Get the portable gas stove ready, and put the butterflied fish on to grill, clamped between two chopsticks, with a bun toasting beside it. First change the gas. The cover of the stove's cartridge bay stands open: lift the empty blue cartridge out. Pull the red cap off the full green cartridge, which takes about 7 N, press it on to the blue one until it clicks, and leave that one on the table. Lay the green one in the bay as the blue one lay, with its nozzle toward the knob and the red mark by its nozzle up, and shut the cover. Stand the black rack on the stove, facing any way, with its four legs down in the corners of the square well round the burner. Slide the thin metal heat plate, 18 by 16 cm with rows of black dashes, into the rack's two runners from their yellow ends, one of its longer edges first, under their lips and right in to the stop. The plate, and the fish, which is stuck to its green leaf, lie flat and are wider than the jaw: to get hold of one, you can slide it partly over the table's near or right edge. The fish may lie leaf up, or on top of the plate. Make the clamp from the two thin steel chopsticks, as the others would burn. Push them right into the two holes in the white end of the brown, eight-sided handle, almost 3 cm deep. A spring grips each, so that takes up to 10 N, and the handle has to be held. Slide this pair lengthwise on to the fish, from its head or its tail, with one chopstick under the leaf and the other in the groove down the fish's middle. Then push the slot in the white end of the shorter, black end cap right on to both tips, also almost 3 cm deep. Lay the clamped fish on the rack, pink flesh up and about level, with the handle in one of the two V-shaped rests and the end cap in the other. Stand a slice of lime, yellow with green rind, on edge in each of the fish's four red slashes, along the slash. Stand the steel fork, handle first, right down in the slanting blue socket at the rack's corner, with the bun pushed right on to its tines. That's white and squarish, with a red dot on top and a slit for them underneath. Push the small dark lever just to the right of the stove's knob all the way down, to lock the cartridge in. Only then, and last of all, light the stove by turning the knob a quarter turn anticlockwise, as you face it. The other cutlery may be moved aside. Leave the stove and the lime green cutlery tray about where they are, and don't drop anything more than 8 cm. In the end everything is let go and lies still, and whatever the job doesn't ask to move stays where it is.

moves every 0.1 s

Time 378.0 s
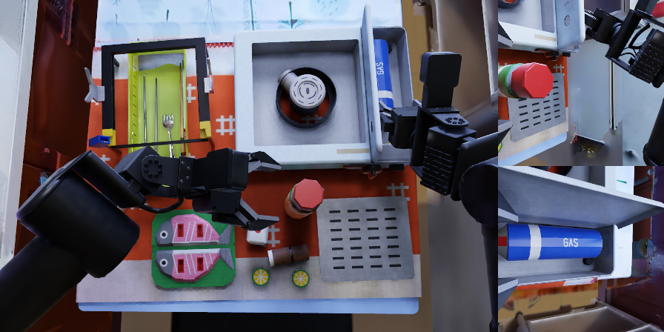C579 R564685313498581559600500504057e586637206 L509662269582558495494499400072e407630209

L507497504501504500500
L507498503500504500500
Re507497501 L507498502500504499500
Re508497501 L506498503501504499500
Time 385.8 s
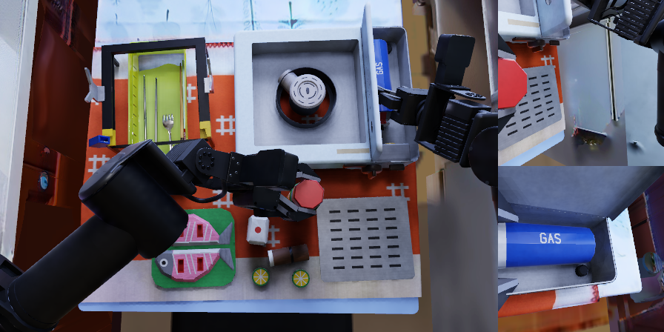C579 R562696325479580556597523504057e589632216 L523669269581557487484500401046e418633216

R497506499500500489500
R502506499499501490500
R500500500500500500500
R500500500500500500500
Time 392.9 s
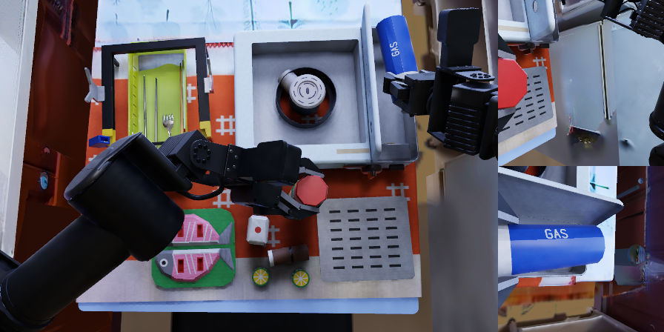C579 R566676324491581557599504510054e594629218 L523658269581558488485499401046e417632218

R514481500509488494490 L487484507500492500490
R520478498511485491490 L483481509501490500490
R518481494509484491490 L483481508500490500490
R517481494509484491490 L483482507500490500490
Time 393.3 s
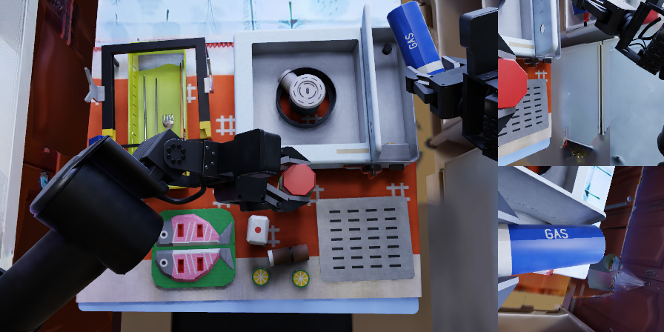C579 R572667324486573567595492529054e609621213 L517650273582557499498500400046e414632215

R517480495510484491490 L483482509500490500490
R513483492510484490490 L482485511500490500490
R510485490509485490490 L481486514500489500490
R502488486509486490490 L481492516500489500490
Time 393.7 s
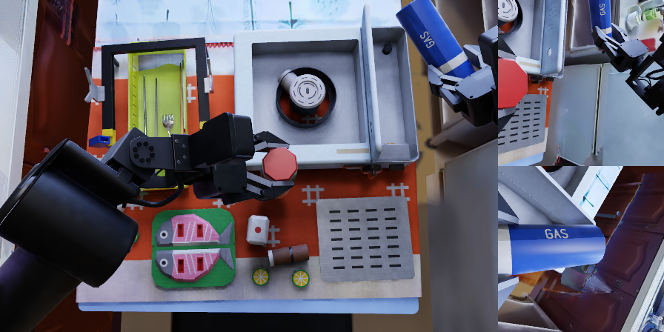C579 R577658323480564574585473546054e621610207 L510644278581557511513500401046e413632213

R499489485510486490490 L482496517500489500490
R491492480509486489490 L484501518500490500490
R488494478509487488490 L485504519500490500490
R478496475510488488490 L485507520499490500490
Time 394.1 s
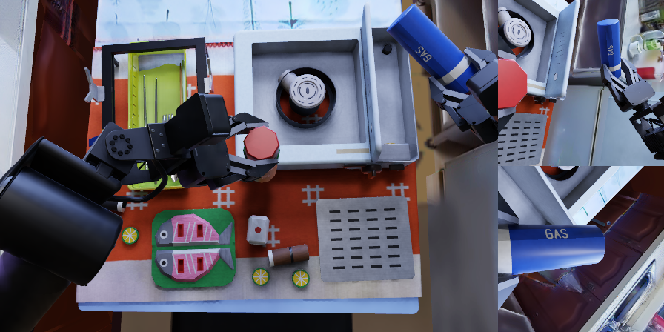C579 R574652317475555580569453554054e627601201 L504644285579557522527500404046e413633210

R474499473510489488490 L485509520499491501490
R480503480505492494490 L491507513500494501490
R481504481504493493490 L491507513500494500490
R478501479508491488490 L488508516499493500490
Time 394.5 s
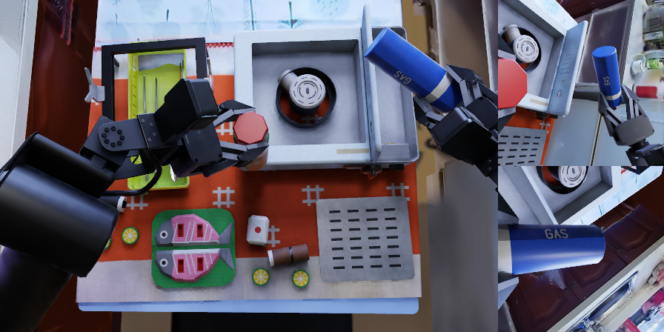C579 R566651310473549583555437555054e629598199 L500646291577557529535500406046e415634209

R479502481505493493490 L490507513499494501490
R483505483504493492490 L490506514500494501490
R481503482507491487490 L488507518500492500490
R476504479507489486490 L490506513500494500490
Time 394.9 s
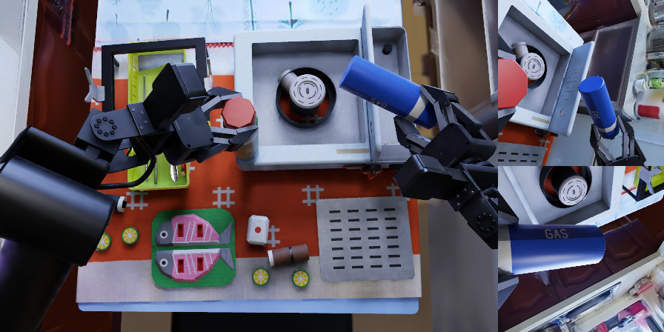C579 R558652303470546584538425554054e630597198 L496648297574557536543500410046e416634209

R477504481507488486490 L496504504
R480505483506488485490 L499502500
R481505484506489485490 L498502500
R482505485506489485490 L498502500
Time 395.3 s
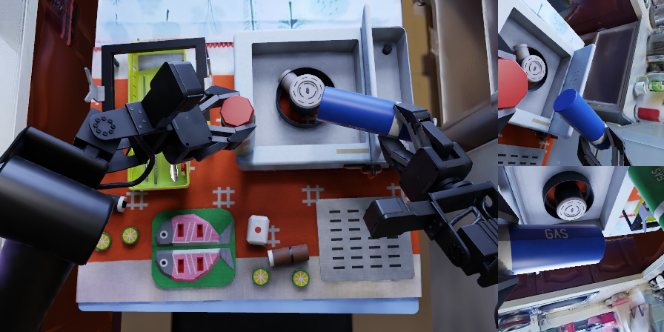C579 R550653297467544583510414550054e629598199 L495648297574557536544500410046e416635209

R482506485506489485490 L499502501
R483506486506490485490 L499502501
R483507486505490485490
R484507487505489485490
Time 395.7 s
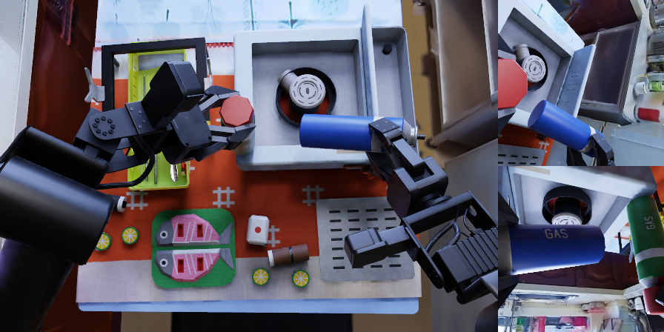C579 R544655291464545582483410541054e628601201 L495648297574557536544499410046e416635209

R486507489505489485490
R487508489505490485490
R486508489505490485490
R486508489505490484490
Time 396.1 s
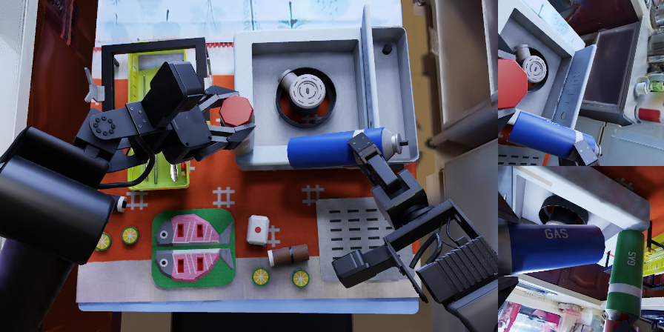C579 R539657287462547580457415530054e627602202 L495648298574557536544500410046e416635209

R487507490505490484490
R487507490505489484490
R488507490505489484490
R488507490505490485490e496507499
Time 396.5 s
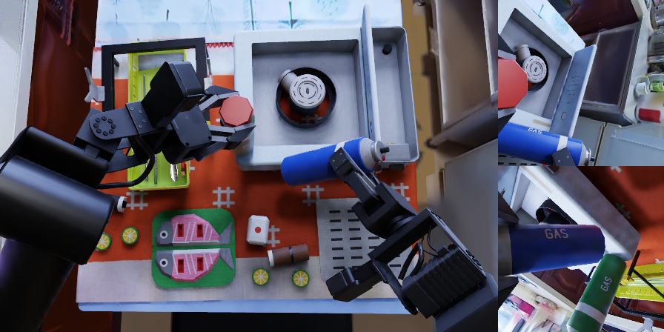C579 R534660283461550578434426515054e625604203 L495648298574557536544500410046e416635209

R487507490505490485490e495508499
R488507490505490484490
R488506490505490484490
R487505491506490485490
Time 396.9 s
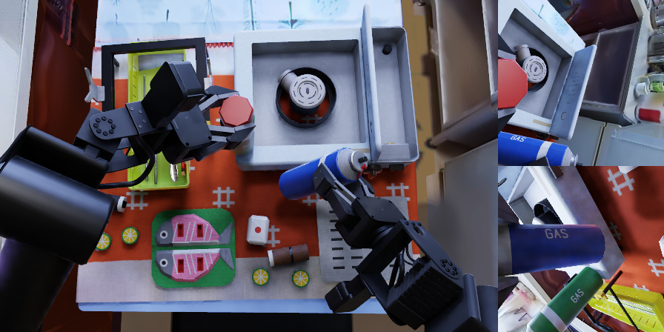C579 R529663278462553576416446496054e624607204 L495648298574557536544500410046e416635209

R486506491506490485490
R487507490505490485490
R487505490506490485490
R486505491506489485490
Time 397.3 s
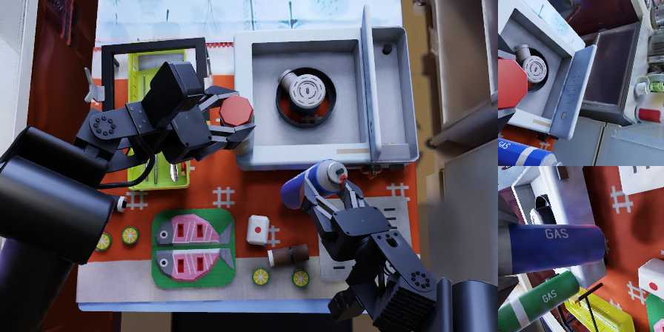C579 R525666275464556575408465482054e622609207 L495648298574557536544500410046e416635209

R485507490505489485490
R485509491506490485490
R485512490506489485490
R489519492504492489490
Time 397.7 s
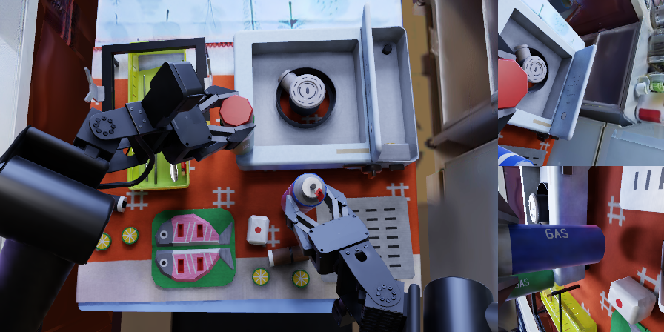C579 R519671271465557574407489465054e618612210 L495648298574557536544500410046e416635209

R493520496502496493490
R495520497501497495490
R496510498
R498509499
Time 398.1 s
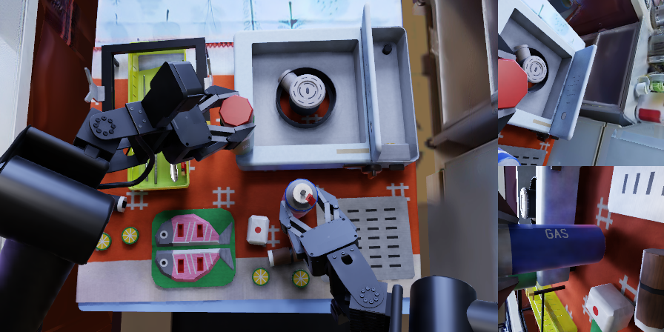C579 R518677270466558574408493462054e616615211 L495648298574557536544500410046e416635209

R499509499
R499511498e496506493
R499509498e497506493
R499508499
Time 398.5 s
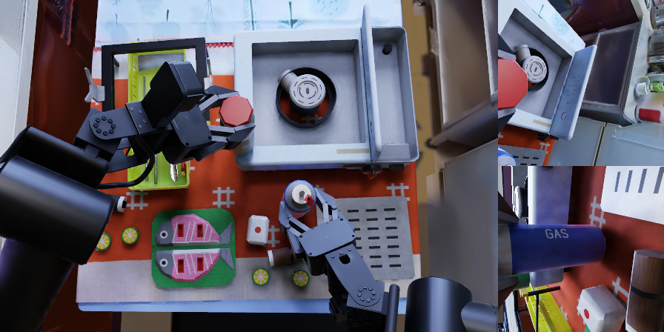C579 R518680270466558574408493462054e615617210 L495648298574557536544500410046e416635209

R499507499
R499506499
R499507499
R498505498
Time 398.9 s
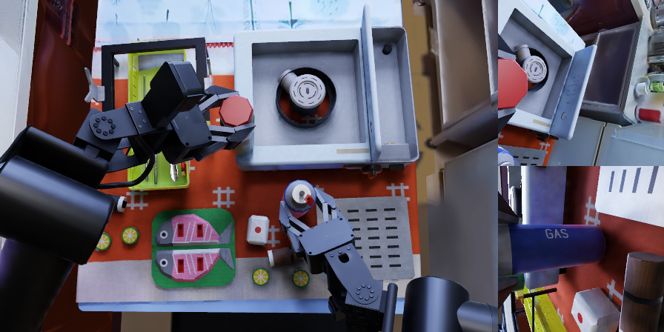C579 R518683270466558574408494462054e614617209 L495648298574557536544500410046e416635209

R498503498
R499501498
R499501498
R499501498
R499501498
R499501498
R499501498
R499501498
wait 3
R500501499500500500519
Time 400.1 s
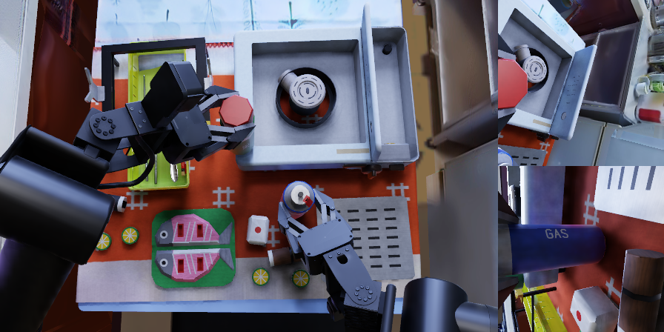C579 R518683270465558574408493462054e614618209 L495648298574557536544500410046e416635209

R500501499500500500519
R500501500500500500516
R500499502500500500505
R500498502
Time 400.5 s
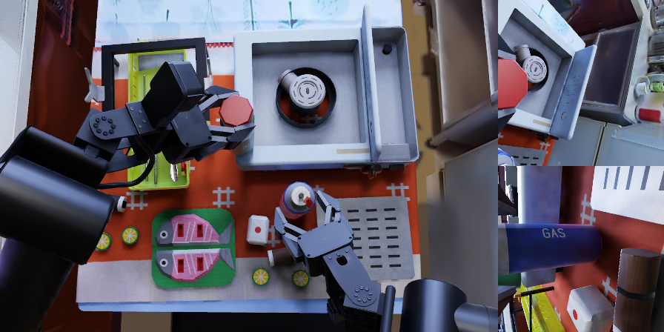C579 R518684269466559573408493462071e614617209 L495648298574557536544500410046e416635209

R500498502
R500497502
R500497503
R500497503
R500498503
R500498503
R500497503
R500497503
R500498503
R500498503
R500497503
R500497503
R500498503
R500498503
R500497503
R500497503
R500498503
R500498503
R500497503
R500497503
R500498503
R500498503
R500497503
R500497503
R500498503
R500498503
R500497503
R508484486
R516470469
R502464482501499500500
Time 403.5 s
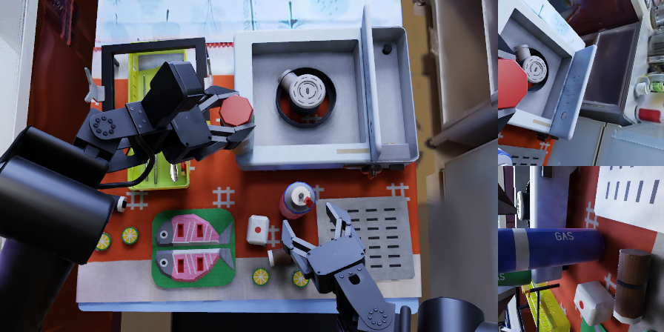C579 R521677262466559573408494462071e617614207 L495648298574557536544500410046e416635209

R484462505502498499500
R470458528505497499500
R465460536505496499500
R464462540506496500500
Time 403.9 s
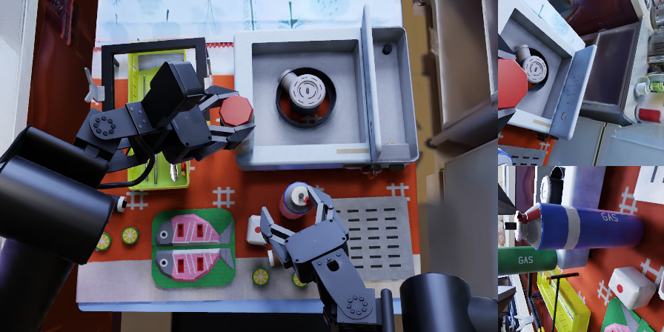C579 R510664270464558573409497458071e613616215 L495648298574557536544500410046e416635209

R464462541506497500500e470512533
R474477534504498500500
R484489526503499501500
R492499517
